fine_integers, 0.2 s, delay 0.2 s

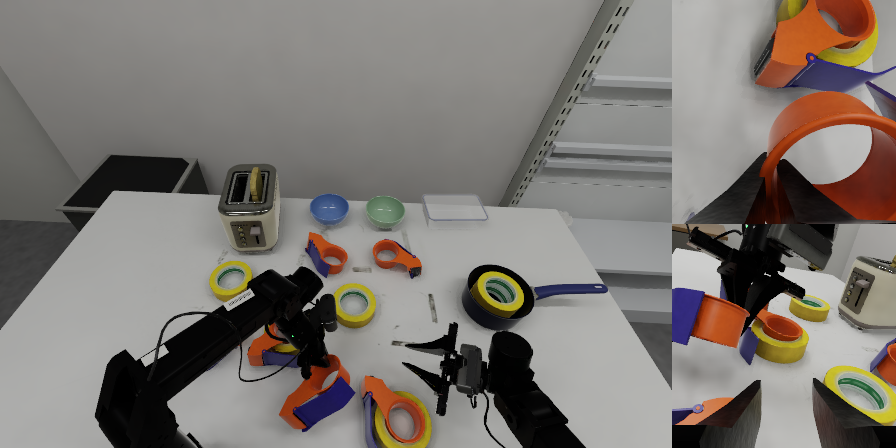R 206 -110 147, 32 93 -17, 93 -28 23, 30. L 201 58 103, -24 -53 -81, -94 -8 33, 7. Camera -65 38 802, 70 2 -72, 4 -100 2
20606,-11047,14704,-14975,-13599,-14878,3038,20054,5767,10342,19402,-16302,2137,688

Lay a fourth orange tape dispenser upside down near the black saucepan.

21087,-9390,17069,-11929,-16007,-16864,3184,20888,4681,12635,17715,-13253,4192,0
